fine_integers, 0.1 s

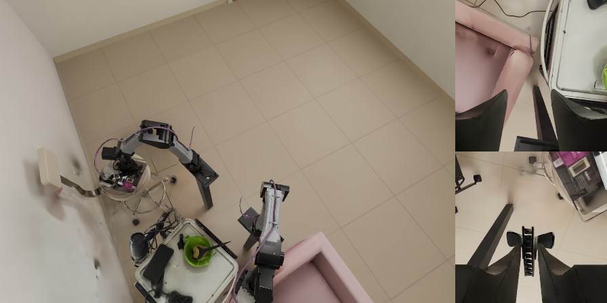R 264 -457 6, 34 3 -94, -6 -100 -5, 19. L 236 350 245, 64 11 -76, 20 -98 3, 48. Camera 246 259 1342, -30 -30 -91, -71 70 0
26364,-45664,594,-30527,1043,-5306,1867,23576,35011,24499,-28862,-3097,-10727,4771

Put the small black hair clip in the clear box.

25199,-50669,-5949,-30063,-450,-5435,0,23575,35009,24502,-28869,-3073,-10723,4842
